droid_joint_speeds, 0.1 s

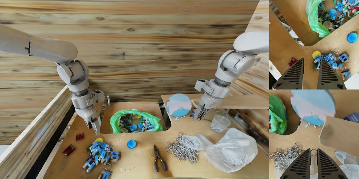R joints 59 -63 -141 -101 123 -65 -18, 327 -334 179, 11 4 -99, 36 -93 0, 22. L joints -56 53 141 -113 -133 60 27, 257 247 154, 1 0 -100, -55 -84 0, 54. Base. Camera -114 22 645, 84 1 -54, 1 -100 0

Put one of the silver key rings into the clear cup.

[0.08, -0.39, 0.00, 0.24, -0.97, -0.26, 0.81, 0.88, 0.00, 0.00, 0.00, 0.00, 0.00, 0.00, 0.00, 0.54, 0.000, 0.000, 0.00]
